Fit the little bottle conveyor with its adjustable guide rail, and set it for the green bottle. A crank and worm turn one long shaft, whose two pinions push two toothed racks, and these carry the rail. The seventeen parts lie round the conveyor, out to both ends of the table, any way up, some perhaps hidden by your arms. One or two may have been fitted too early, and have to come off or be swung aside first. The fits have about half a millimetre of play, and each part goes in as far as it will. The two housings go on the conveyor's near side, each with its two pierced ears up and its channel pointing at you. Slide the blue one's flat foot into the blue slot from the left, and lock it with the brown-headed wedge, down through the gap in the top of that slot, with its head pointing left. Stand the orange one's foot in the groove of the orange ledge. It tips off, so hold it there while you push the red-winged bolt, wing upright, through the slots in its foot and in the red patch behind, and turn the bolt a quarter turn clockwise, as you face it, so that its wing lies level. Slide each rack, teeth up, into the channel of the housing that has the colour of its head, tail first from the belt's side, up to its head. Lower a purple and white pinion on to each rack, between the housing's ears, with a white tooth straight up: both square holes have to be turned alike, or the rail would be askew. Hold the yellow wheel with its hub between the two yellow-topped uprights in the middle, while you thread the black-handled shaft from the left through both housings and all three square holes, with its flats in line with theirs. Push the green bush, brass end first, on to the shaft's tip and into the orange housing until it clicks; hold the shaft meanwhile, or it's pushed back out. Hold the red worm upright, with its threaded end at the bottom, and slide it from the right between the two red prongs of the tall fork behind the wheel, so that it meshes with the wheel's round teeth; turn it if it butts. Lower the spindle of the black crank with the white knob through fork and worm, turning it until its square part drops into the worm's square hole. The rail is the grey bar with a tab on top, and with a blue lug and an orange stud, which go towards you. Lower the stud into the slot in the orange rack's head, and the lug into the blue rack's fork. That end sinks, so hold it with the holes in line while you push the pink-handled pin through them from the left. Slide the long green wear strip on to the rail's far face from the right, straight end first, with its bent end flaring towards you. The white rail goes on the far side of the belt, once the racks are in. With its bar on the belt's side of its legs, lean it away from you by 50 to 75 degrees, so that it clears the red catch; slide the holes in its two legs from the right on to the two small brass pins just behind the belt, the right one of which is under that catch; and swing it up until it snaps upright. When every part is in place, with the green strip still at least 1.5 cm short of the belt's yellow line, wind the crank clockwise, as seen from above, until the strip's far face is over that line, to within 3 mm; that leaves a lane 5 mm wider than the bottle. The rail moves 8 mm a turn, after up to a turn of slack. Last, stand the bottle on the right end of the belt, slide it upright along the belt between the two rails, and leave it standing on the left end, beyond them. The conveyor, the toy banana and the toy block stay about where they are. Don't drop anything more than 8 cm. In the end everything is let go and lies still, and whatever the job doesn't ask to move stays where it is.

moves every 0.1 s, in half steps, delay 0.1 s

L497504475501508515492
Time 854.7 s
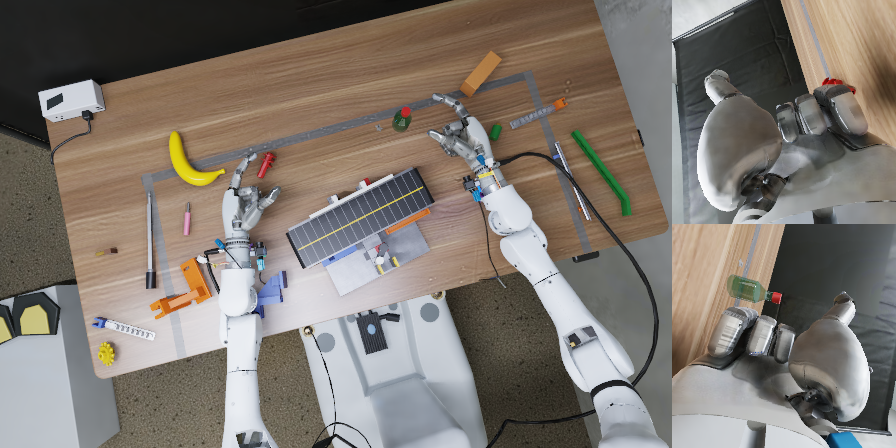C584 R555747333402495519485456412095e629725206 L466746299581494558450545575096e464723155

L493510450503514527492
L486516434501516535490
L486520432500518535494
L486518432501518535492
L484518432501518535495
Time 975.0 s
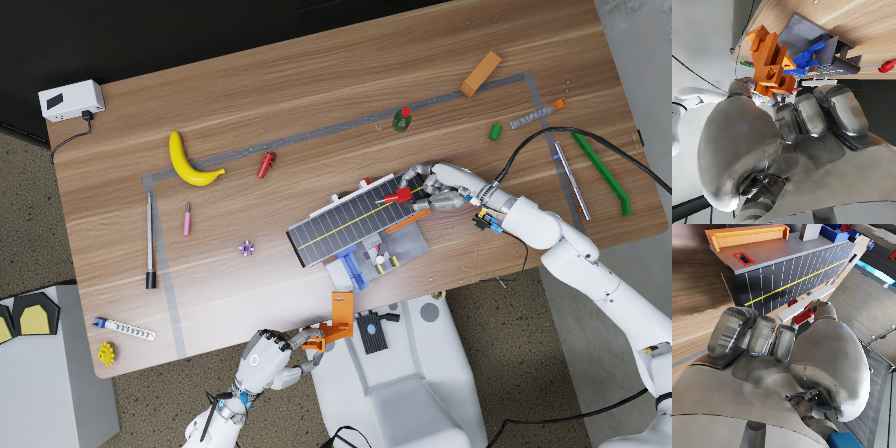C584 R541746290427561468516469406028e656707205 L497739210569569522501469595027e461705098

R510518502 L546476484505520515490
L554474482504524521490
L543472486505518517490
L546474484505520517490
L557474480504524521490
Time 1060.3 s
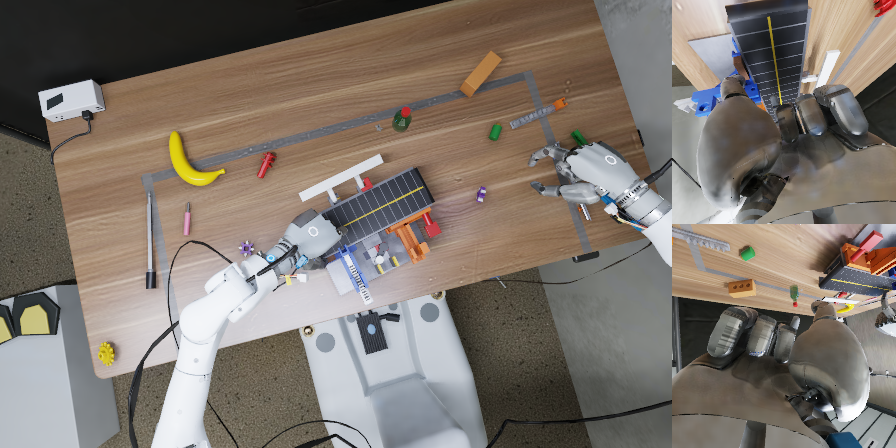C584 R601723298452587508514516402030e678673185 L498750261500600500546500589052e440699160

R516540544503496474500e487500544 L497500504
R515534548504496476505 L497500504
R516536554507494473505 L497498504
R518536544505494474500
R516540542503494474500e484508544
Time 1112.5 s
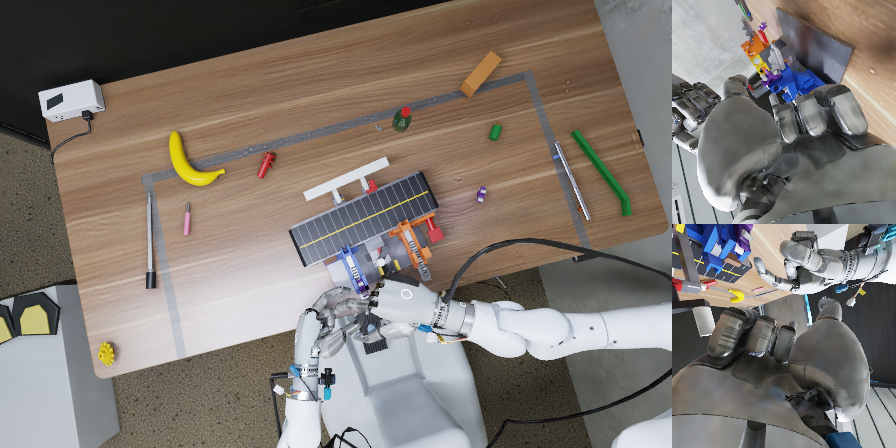C584 R510723224435572474560526424053e660684222 L514745230584530545447531579046e477709089

L534486482490500519500
L536492491494502511500
L532504502497500506500
L524504511
L509502516
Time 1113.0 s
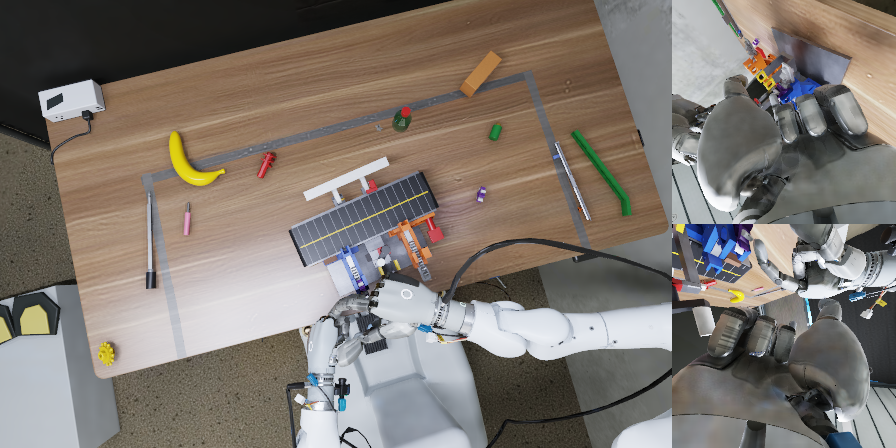C584 R510723224435572474560526424053e660684222 L521744227581541542444530577046e476705086

L497498518
L493498517
L493500515
L493500515
L493502515
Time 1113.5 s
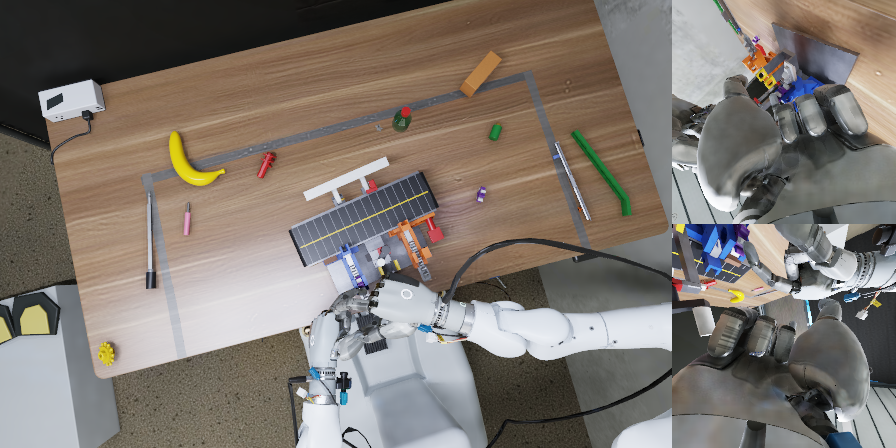C584 R510723224435572474560526424053e660684222 L521744231581541543444529578046e477708088

L493502515
L493502515
L493502515
L493502515
L491502515
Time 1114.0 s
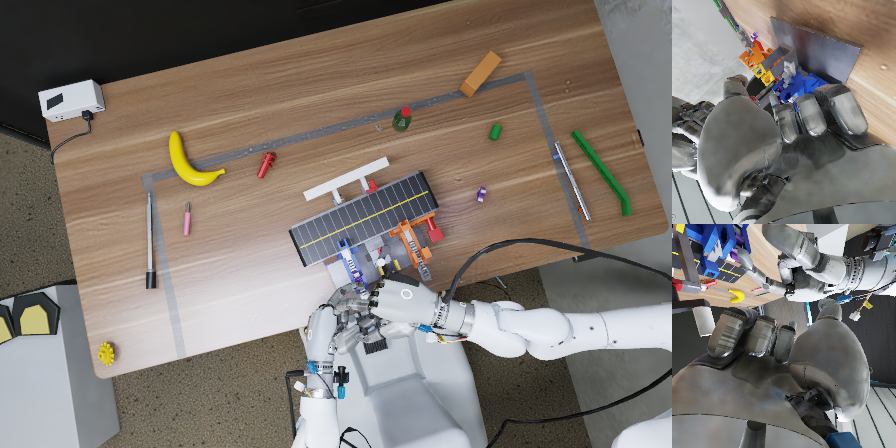C584 R510723224435572474560526424053e660684222 L519744234581541543444529578046e476710090

L491502515
L491504515
L491504517
L494504511
L497502506
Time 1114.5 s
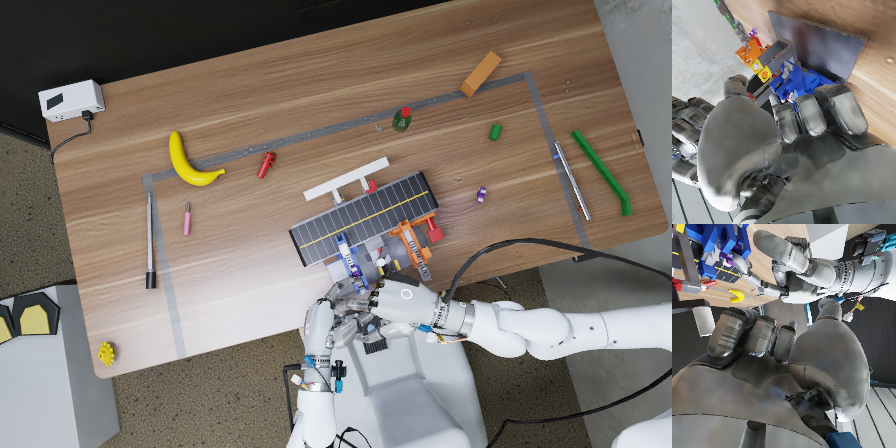C584 R510723224435572474560526424053e660684222 L518744236581541543444529578046e476711092

L496496501
L496490499
L494484499
L496480497
L498486498
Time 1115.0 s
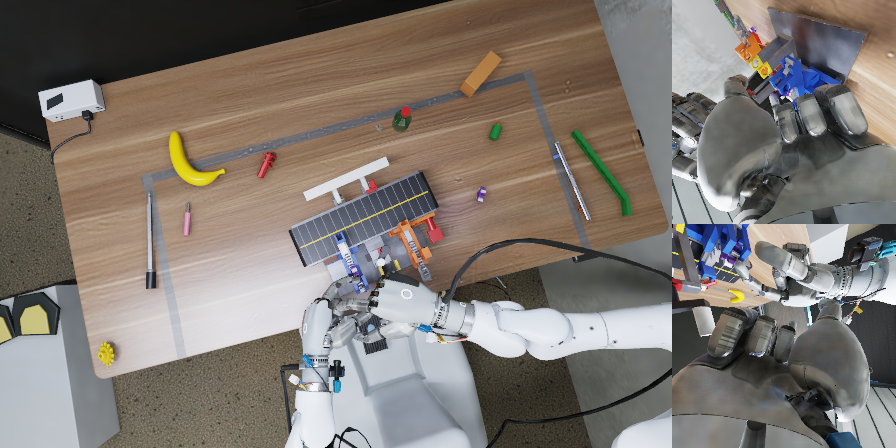C584 R510723224435572474560526424053e660684222 L517742237580541543444529577046e476711092

L502494498
hold
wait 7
R496482524499498496500
R491464547498496491500
R485446566503496493500
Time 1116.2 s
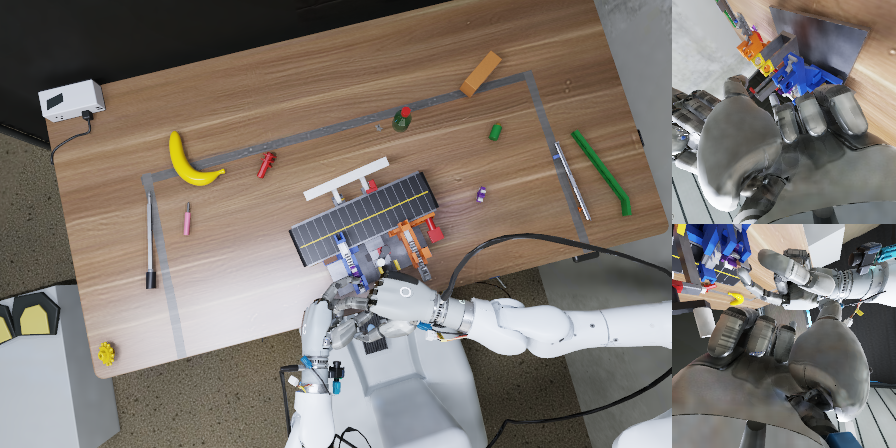C584 R509721227438573471562522424053e659682224 L517741236580541543444529577046e476711092

R488456551505498497500
R486460550503498496500
R486464554500496492500
R485454570502496490500
R488462551503496494500
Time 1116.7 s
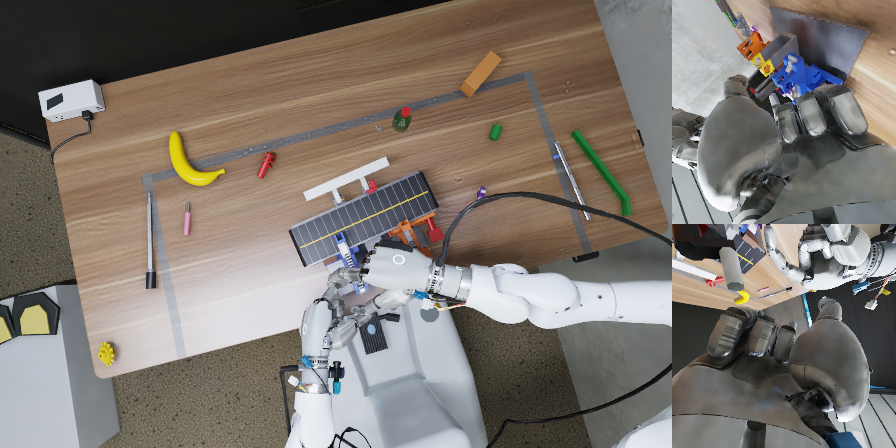C584 R507712240445577469565517426053e656677230 L517741236580541543444529577046e476711092

R486480554503498494500
R484498562500496492500
R481500578500496490500
R488498555501498494500
R487514544501498496500e475514516
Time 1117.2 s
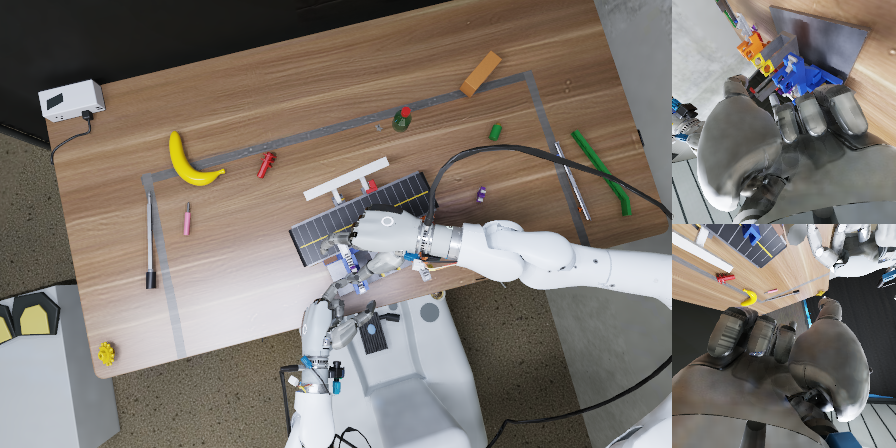C584 R504711253451581467568513428053e650675236 L517741236580541543444529577046e476711092

R487536544499496494500
R487552557500498492500
R491536537499498494500
R490542529499498494500 L500504500
R490552531499496494500 L500506500
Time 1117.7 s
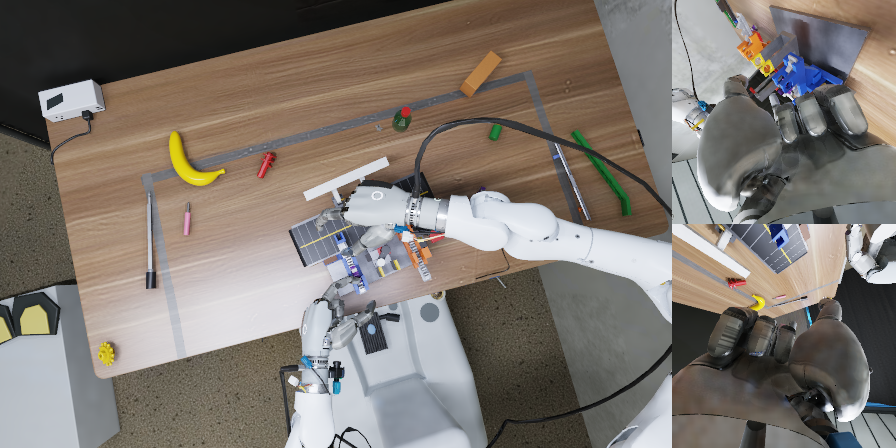C584 R501720264456583466571509430053e643678240 L517741236580541543444529577046e476711092

R491566537497498493500 L500508500
R493550525 L500504502
R494550523499498496500 L500504502
R491558527499496494500 L499506504
R491570535499498494500 L500508502
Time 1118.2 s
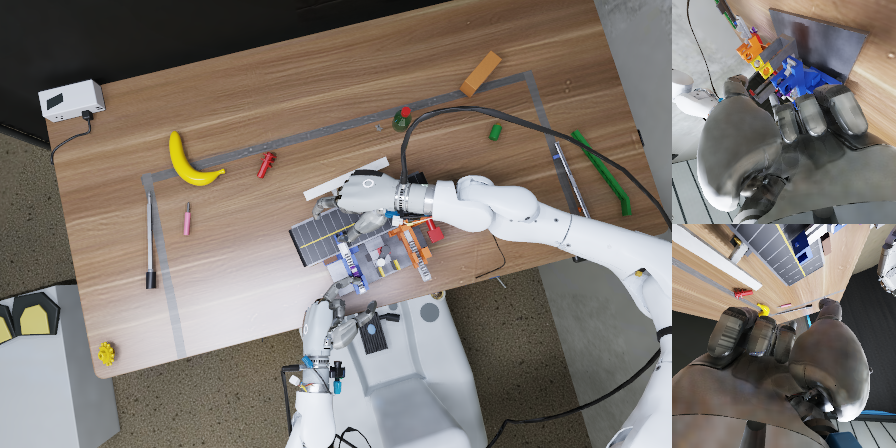C584 R500732272459584465572506431053e636682242 L518742236580541543444529577046e476711092

R494550523 L500504502
R494546521499498496500 L500504502
R492542521 L500504502
R494544521499500496500 L499504504
R495538515499500496500 L499504504
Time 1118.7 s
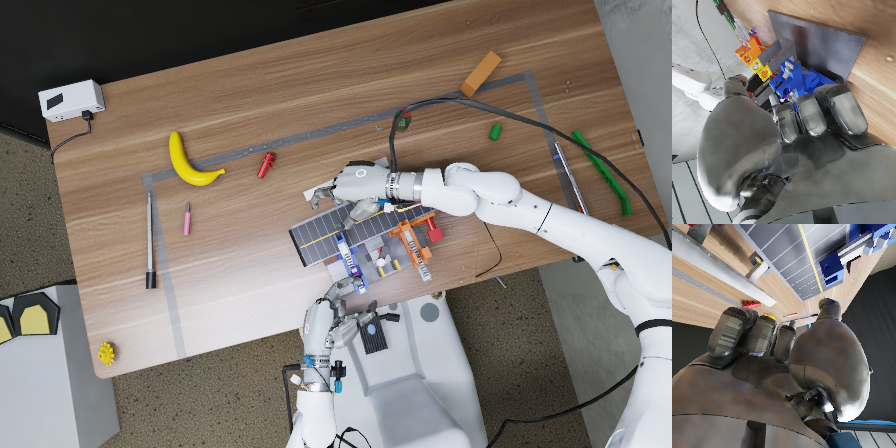C584 R499744278463586464573503432053e628686244 L518744236580541543444529577046e476711092

R496530511
R496522509498498498500
R499520504
R500518498498498498500
R501518494
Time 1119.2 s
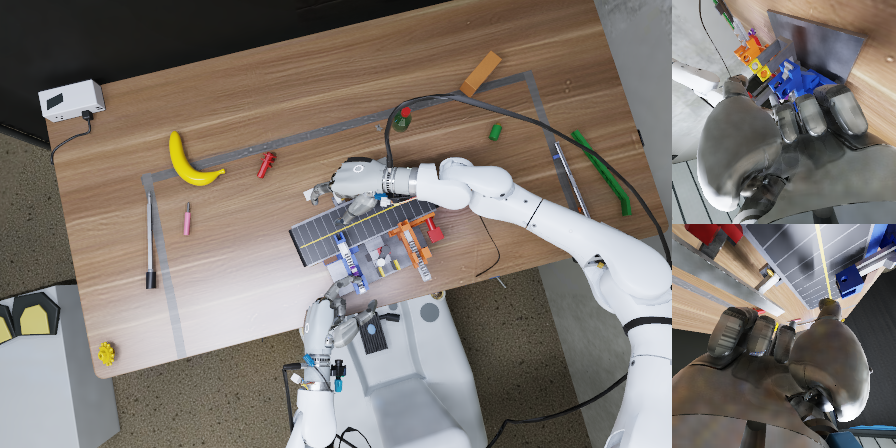C584 R498751281465586463574501432053e623688245 L518744237580541543444529577046e476712092

R501516496
R501516496500500498500
R501514496
R499508496
R497502495
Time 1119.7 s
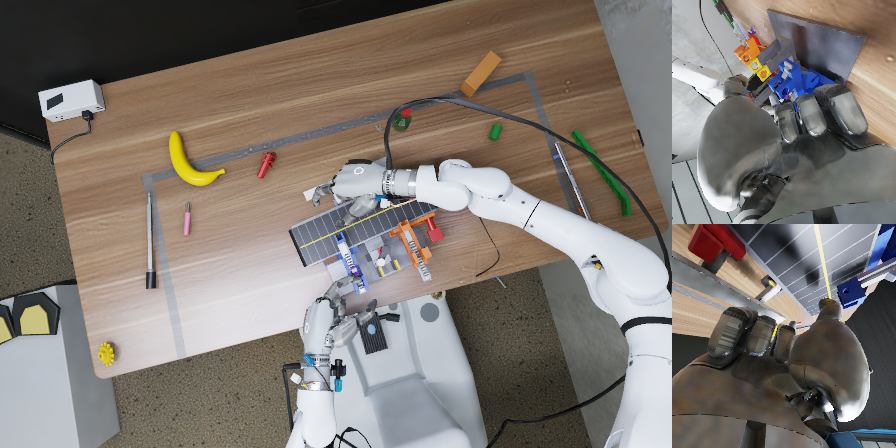C584 R499754281466586463574500432053e622689245 L518744237580541543444529577046e476712093

R496500497
hold
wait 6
R503500494
R504500491
R507500487
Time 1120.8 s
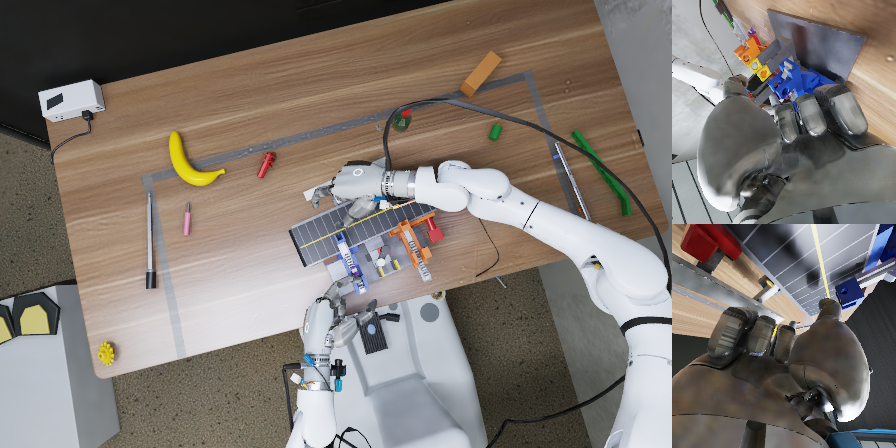C584 R499754280466586463574500433053e623689244 L518744237580541543444529577046e476712093

R507500487
R507500487
R507500485
R509500485
R509500485
